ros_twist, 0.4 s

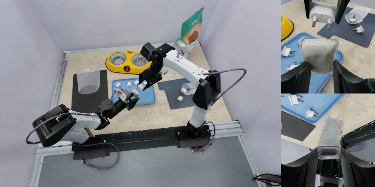R 244 -32 200, -1 29 -96, -81 -56 -16, 38. L 212 15 140, 60 -80 -2, -80 -60 0, 34. Camera -190 12 889, 49 -3 -87, -10 -99 -2

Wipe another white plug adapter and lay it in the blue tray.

right_twist: {linear: {x: -0.003, y: 0.003, z: -0.018}, angular: {x: -0.04, y: 0.07, z: -0.01}}
right_gripper: {position: 0.000}
left_twist: {linear: {x: 0.000, y: 0.000, z: 0.000}, angular: {x: 0.00, y: 0.00, z: 0.00}}
left_gripper: {position: 0.000}
